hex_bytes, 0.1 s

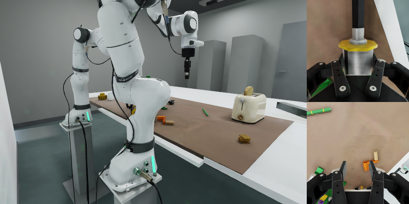R 201 55 942, 1 100 1, -27 1 -96, 48. L -118 300 1027, -1 100 0, -97 -1 -24, 57. Camera 327, 0 22 98, 100 0 0

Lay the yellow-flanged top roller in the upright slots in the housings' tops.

8008008008008008007437FE80678A7F88007F6CDF
